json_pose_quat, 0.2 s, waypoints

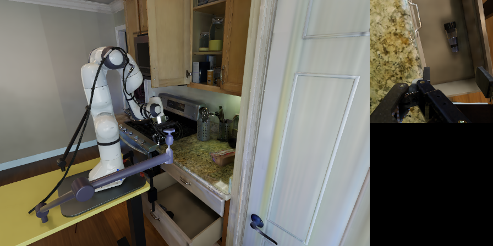R 373 37 129, 4 -23 -97, -98 19 -9, 63. Camera -232 -983 725, 57 74 -34, 79 -61 0
{"arm": {"position": [0.373, 0.037, 0.129], "rotation": [0.055, 0.628, -0.770, 0.102], "gripper": 0.063}}

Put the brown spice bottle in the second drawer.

{"arm": {"position": [0.405, 0.032, 0.215], "rotation": [0.000, 0.540, -0.836, 0.097], "gripper": 0.062}}
